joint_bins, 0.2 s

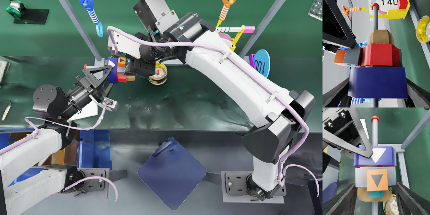R joints 43 122 121 -53 -28 -39, 339 113 236, 6 69 -72, 100 -2 7, 50. L joints -5 76 17 55 40 97, 324 174 201, 71 -70 -5, 3 9 -100, 60. Camera 55 3 715, 30 2 -95, 2 -100 -2

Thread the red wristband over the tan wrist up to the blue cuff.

126 125 121 134 127 129 58 124 141 139 132 125 127 56
